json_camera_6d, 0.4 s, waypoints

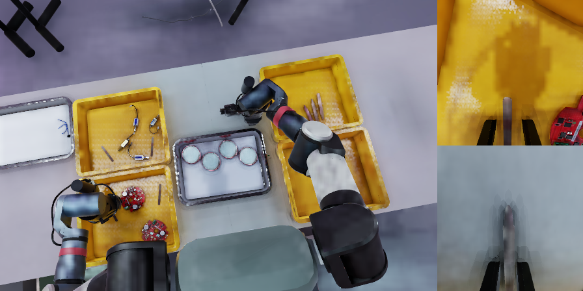R 122 -134 1226, -2 9 100, -13 -99 9, 13. L -399 236 1134, 0 26 97, 84 -53 14, 20. Camera 1168, -1 -26 -97
{"right": {"position": [0.122, -0.134, 1.226], "rotation": [-0.991, 0.131, -0.033, -0.133, -0.987, 0.085], "gripper": 0.013}, "left": {"position": [-0.399, 0.236, 1.134], "rotation": [-0.544, -0.810, 0.219, 0.839, -0.526, 0.137], "gripper": 0.020}}

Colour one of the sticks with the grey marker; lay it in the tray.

{"right": {"position": [0.125, -0.134, 1.229], "rotation": [-0.991, 0.130, -0.031, -0.132, -0.987, 0.086], "gripper": 0.013}, "left": {"position": [-0.400, 0.237, 1.134], "rotation": [-0.543, -0.810, 0.221, 0.840, -0.525, 0.137], "gripper": 0.020}}
